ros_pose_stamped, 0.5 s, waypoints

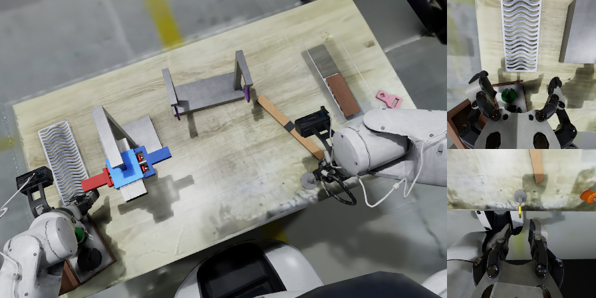R 258 -294 155, 1 -1 -100, -2 -100 1, 37. L 456 294 63, 47 2 -88, 3 -100 0, 114. Camera 219 -15 908, 24 -11 -96, -40 -91 0
right_pose: {position: {x: 0.2584, y: -0.2941, z: 0.1552}, orientation: {x: 1.000, y: -0.008, z: 0.003, w: 0.003}}
right_gripper: {position: 0.0371}
left_pose: {position: {x: 0.4558, y: 0.2938, z: 0.0634}, orientation: {x: -0.969, y: -0.016, z: -0.245, w: 0.004}}
left_gripper: {position: 0.1143}

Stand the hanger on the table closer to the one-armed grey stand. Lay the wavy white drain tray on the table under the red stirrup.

right_pose: {position: {x: 0.2598, y: -0.2944, z: 0.1245}, orientation: {x: 1.000, y: -0.004, z: -0.001, w: -0.002}}
right_gripper: {position: 0.0358}
left_pose: {position: {x: 0.4692, y: 0.2946, z: 0.0360}, orientation: {x: -0.970, y: -0.016, z: -0.244, w: 0.003}}
left_gripper: {position: 0.1150}
